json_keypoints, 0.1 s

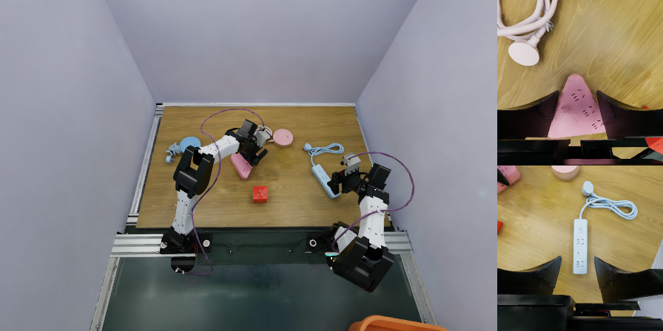R 241 -328 109, 74 34 -58, 42 -91 1, 69. L 400 25 29, 30 -43 -85, -80 -59 2, 79. Camera -162 59 955, 49 -2 -87, -1 -100 1
{"right": {"points": [152.1, -368.7, 178.8, 221.7, -287.5, 108.4, 259.4, -368.0, 109.0]}, "left": {"points": [364.0, 76.4, 130.9, 360.4, -4.8, 29.7, 439.9, 53.8, 28.1]}}

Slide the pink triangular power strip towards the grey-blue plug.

{"right": {"points": [152.7, -367.6, 178.8, 221.4, -285.4, 108.6, 259.9, -366.3, 108.7]}, "left": {"points": [358.4, 103.2, 137.7, 349.7, 24.9, 34.6, 432.2, 78.6, 33.9]}}
